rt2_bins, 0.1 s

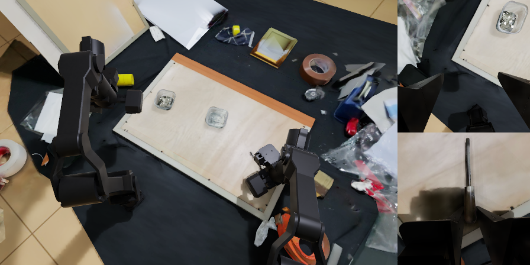R 360 -30 28, 5 16 -99, 97 -25 1, 16. L 134 416 166, 8 10 -99, 70 -71 -2, 86. Camera 50 -28 822, 29 30 -91, 72 -70 0

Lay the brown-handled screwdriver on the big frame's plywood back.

0 128 128 129 127 128 128 154 128 128 128 128 128 128 0
